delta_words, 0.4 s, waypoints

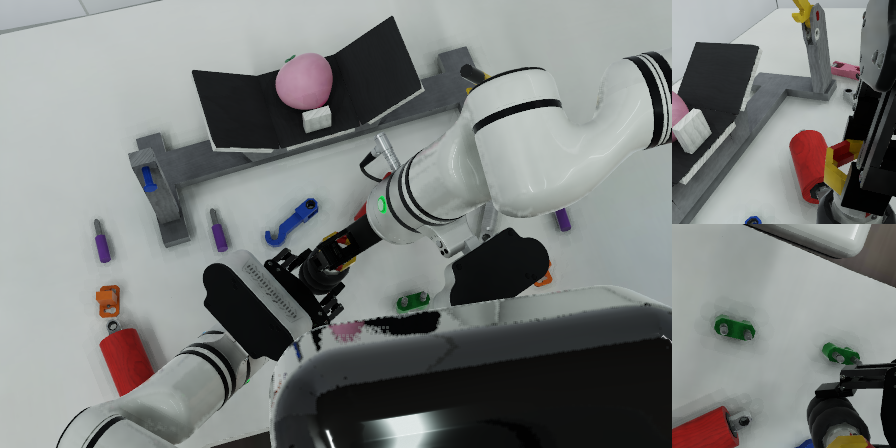R 5 773 281, -34 94 10, -79 -22 -58, 36. L -21 846 276, 44 63 64, 69 21 -69, 43. Camera 922, 0 93 37, 100 0 0

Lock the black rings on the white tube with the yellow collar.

R left 2 down 5 near 2 tipaway 0 close 36 L right 0 close 43
